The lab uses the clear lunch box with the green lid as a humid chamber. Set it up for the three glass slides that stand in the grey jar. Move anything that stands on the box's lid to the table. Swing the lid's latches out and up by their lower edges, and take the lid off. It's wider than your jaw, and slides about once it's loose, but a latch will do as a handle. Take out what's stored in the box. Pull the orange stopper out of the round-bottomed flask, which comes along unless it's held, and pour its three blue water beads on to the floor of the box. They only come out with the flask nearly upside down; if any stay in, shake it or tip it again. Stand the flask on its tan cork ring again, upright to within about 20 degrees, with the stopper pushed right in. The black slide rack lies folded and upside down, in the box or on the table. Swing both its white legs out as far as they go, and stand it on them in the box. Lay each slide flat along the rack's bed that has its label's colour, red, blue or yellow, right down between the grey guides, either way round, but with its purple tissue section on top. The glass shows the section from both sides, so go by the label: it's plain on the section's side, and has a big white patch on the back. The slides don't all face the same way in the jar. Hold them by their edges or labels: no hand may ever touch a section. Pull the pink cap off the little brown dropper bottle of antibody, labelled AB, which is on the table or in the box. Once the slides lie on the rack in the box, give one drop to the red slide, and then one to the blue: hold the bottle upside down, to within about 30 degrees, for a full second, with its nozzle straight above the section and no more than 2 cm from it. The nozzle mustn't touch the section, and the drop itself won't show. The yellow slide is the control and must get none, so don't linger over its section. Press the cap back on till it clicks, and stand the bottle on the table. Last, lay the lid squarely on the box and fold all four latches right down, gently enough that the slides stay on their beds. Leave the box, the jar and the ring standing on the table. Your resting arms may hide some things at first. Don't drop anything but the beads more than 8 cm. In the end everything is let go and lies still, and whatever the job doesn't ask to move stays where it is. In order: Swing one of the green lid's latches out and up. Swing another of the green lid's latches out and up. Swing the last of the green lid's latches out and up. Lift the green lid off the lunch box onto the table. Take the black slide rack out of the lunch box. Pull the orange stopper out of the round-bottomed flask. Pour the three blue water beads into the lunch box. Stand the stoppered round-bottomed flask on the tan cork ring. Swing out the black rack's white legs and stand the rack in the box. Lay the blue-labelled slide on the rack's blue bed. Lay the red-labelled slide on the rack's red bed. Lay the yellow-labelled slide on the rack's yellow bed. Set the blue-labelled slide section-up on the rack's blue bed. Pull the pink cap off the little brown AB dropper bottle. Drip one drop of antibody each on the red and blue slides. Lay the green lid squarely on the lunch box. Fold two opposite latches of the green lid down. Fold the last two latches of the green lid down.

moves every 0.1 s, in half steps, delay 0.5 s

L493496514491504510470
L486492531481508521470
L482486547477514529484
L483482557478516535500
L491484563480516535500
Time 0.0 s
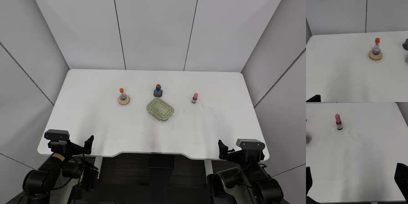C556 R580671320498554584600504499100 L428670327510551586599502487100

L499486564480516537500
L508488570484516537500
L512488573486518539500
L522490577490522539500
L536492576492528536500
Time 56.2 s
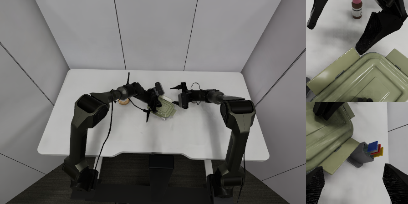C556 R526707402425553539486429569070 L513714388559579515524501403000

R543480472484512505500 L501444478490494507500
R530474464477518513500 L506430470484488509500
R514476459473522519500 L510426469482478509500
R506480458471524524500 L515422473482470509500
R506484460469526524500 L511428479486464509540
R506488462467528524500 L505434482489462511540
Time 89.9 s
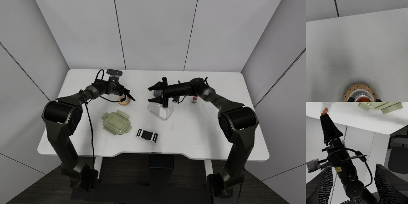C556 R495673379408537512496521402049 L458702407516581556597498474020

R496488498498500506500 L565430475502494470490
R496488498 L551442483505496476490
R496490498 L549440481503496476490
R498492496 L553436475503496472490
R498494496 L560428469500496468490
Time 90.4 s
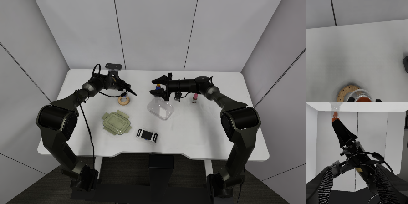C556 R498667384406528518483506402049 L462690405521580557597491476020

R498498498 L551440477501498474490
L547440474501500474490
L547440472501500474490
L547440470501500474490
L541446472499500478490
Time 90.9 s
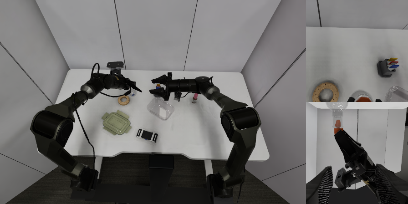C556 R498665384405526518482505402049 L472680400532575557595476479020

L531456480499498482490
L525462485501498486490
L523464489501500486490
L521466489501500488490
L520468491501500488490
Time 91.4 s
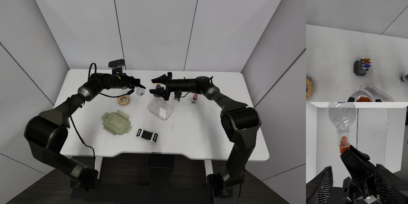C556 R497665384405525518482505402049 L481670393543570556590460480020

L520468491503500490490
L518468493503500490490
L518468493503500490490
L516472495501500490490
L514476497502500492490
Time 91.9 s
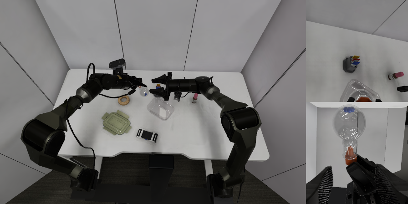C556 R497665384405525518482505402049 L484666389548568555587454482020

L510478499504500494490
L510480501504500496490
L508480504504500496490
L508482504504500496490
L508482504504500496490
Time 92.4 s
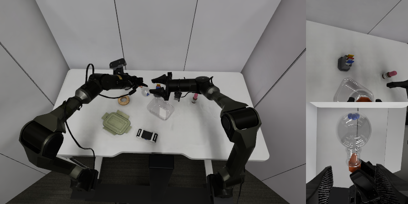C556 R497665384405525518482505402049 L486663388551567554585450482020

L506486502
L504490502
L502494502
L502494502
L500496502
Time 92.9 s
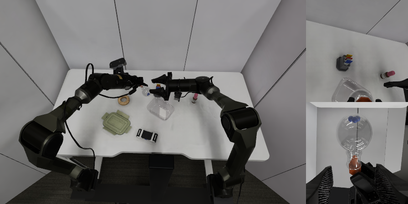C556 R497665384405525518482505402049 L487662387552566554584450481020

hold
hold
hold
hold
hold
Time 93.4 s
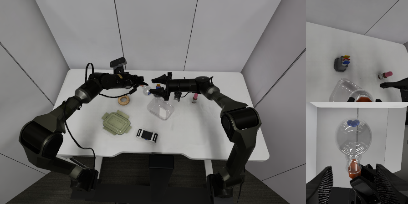C556 R497665384405525518482505402049 L488661387552566554584449481020

hold
R482506503
R470510504
R466510508498500500500
R469506512
R475502513
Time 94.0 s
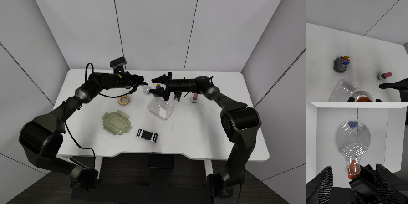C556 R497665384405525518482505402049 L488661388553565555584449481020

R477502513
R481500513
R483500513
R483500513
R483500511
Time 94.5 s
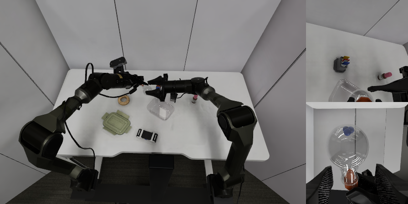C556 R492667384405525517484503401049 L488661388553565555584449481020

R485498511
R491496510
R495494510
R496494508
R498494508
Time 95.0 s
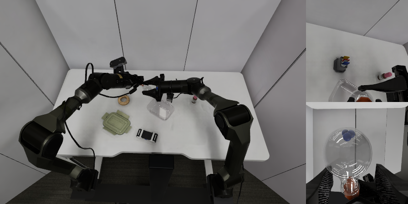C556 R489669384405525517483502401049 L488661388553565555584449481020

R498496508502502498464
R498496508502502498464
R498496506502502500478
R498498498502498500487
R498500498502498500487
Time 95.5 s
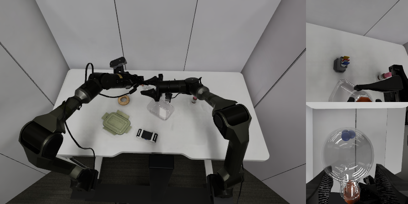C556 R487669385405525517483503401049 L488661388553565555584449481020

R498500498500498500487
hold
hold
hold
hold
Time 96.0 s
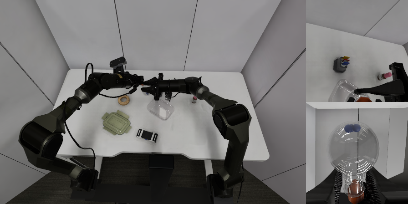C556 R487669386405526519482503402027 L488660388553565555584448481020

hold
L496492500502504500490
L492484500504506500490
L490480499510516499490
L488474499514522501490
L488474499520530501490
L492480494520534501490
L492478492514528501490
L490478491508520502490
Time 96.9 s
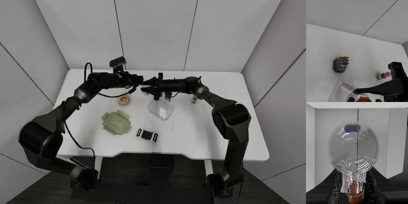C556 R487668386405526518482503402027 L487660387554564554583448479020

L491486490502512502490
L496492492500508502490
L500496492
L502500494
L502500494
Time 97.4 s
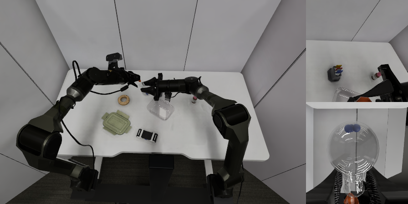C556 R487669386405526517483503401027 L485654388563557552577451459020

L500502494
L500502496
hold
hold
hold
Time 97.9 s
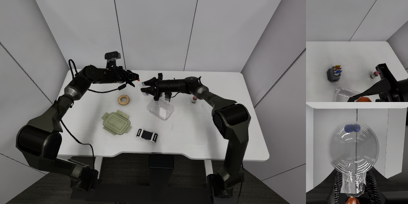C556 R487669386405526517483503401027 L484652388565557551576452457020

hold
R506526502503506486490
R512554503507508474490
R520576505512510461490
R526584503514510455490
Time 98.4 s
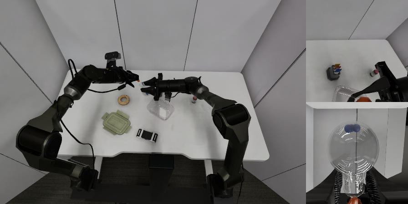C556 R487669386405526517483503401027 L484652387565557550576452456020

R532580504518510453490
R536574506522508455490
R540568508524508455490
R543564510526506455490
R547558512528504455490
R549554514528504455490
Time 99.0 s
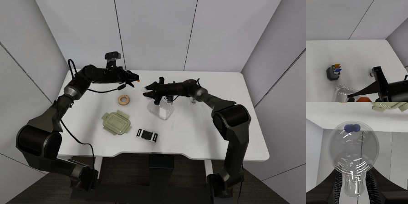C556 R490681387413543524479511403026 L484652387565557550576452456020

R551548513530502456490
R551542515532502456490
R551536515534500456490
R551530517534498456490
R549524516536496458490
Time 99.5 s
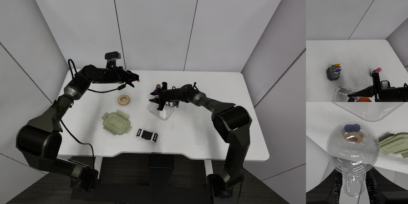C556 R498695388431563536481531407026 L484652387565557550576452456020

R547518518536496460490
R543512516538494460490
R541506516540490460490
R535500514540488460490
R531496514542486462490
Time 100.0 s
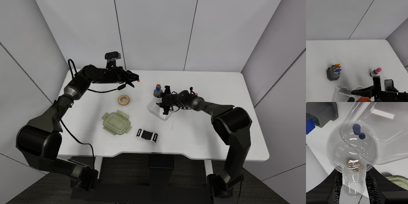C556 R508703390450572549493552415026 L484652387565557550576452456020

R525492513542484464490
R519488511542482466490
R510482507542480468490
R504480504543478472490
R496476498545476474490
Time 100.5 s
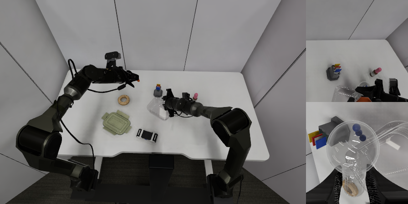C556 R516707392466570563511569429026 L484652387565557550576452456020

R488472495545474476490
R482470491543474480490
R477470489539474482490
R484476493527482487490
R488484497518488491490
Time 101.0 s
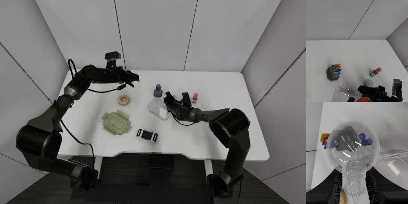C556 R519707393471559575535580451026 L484652387565557550576452456020

R494490498510494493490
R496492500508494496490
R498494500508496496490
R498494500506496498490
R498494500506496498490
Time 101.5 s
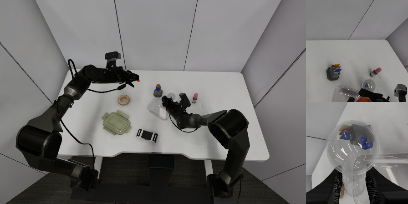C556 R516703391466546582549583474026 L484652387565557550576452456020

R498496500
hold
hold
R498506502505494488490
R496510502511488475490
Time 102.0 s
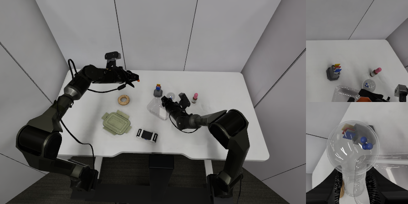C556 R516702391465544582551583477026 L484652387565557550576452456020

R494514502514484467490
R494516502516482463490
R492516502516482461490
R490516503516482461490
R490514503516482461490
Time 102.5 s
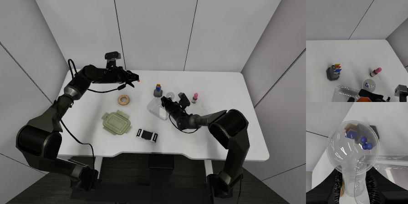C556 R515702391464543583554582481026 L484652387565557550576452456020

R490512505518482463490
R490510507518482465490
R490508507518482465490
R488506505518482463490
R486506505518482463490
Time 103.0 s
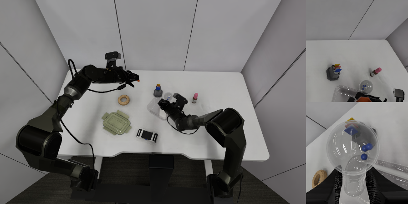C556 R514705391464544582576565498026 L484652387565557550576452456020

R486504505518482463490
R488504505518484465490
R488502505516484465490
R488502505516484465490
R490502505516484467490
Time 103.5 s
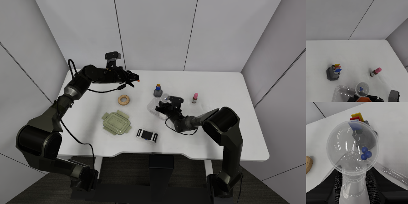C556 R513708390463544582589542517026 L484652387565557550576452456020

R490504503516486467490
R492502504511492479490
R496500506506498492490
R498498508
R498496508
